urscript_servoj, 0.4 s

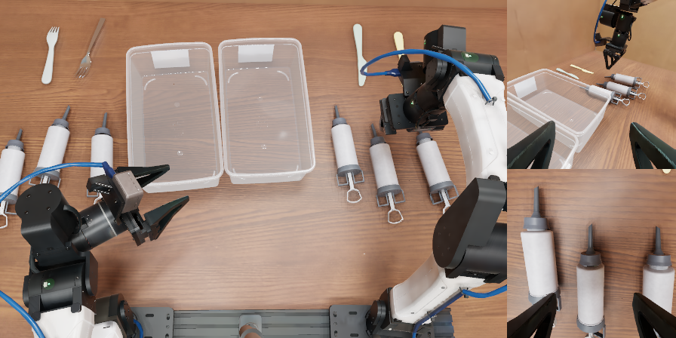R joints -6 107 89 -65 -2 -13, 375 -289 128, 12 3 -99, 11 -99 -2, 63. L joints 12 36 23 -8 69 15, 211 133 246, 53 -84 -13, -84 -54 8, 60. Camera 22 35 892, 32 -4 -95, -1 -100 4
servoj([-0.1030, 1.8675, 1.5568, -1.1427, -0.0427, -0.2310]) # right
rq_move(83) # right
servoj([0.2159, 0.6217, 0.4015, -0.1423, 1.1983, 0.2551]) # left
rq_move(93) # left

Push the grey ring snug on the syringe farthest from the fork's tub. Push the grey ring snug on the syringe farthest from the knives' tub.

servoj([-0.1974, 2.2317, 1.9856, -1.3986, 0.0099, -0.3691]) # right
servoj([0.3017, 0.8160, 0.5796, -0.4161, 1.1025, 0.4700]) # left
rq_move(91) # left
